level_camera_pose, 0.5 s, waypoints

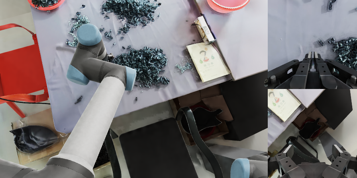R 472 533 132, 2 100 -2, 90 -2 -44, 85. L -148 789 308, 0 100 -1, 88 0 48, 5. Camera 834, 0 97 24, 100 0 0
R618633283502600498590498456085 L463697327500600499588500548005

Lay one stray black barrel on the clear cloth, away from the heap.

L472699287499600499595501532000
